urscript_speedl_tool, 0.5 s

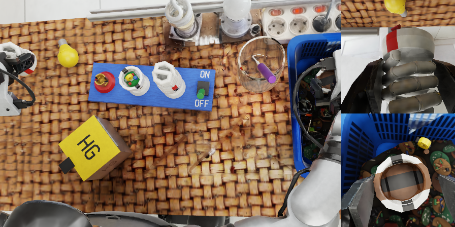R 199 762 181, -4 82 57, 100 0 8, 68. L -436 634 223, -3 83 56, -100 -3 -2, 52. Camera 853, -18 97 15, 98 18 0

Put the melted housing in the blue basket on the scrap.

speedl(in_tool([0.030, 0.002, -0.084, 0.00, 0.00, 0.00]), a=5) # right
rq_move(36) # right
speedl(in_tool([0.000, 0.000, 0.000, 0.00, 0.00, 0.00]), a=5) # left
rq_move(126) # left
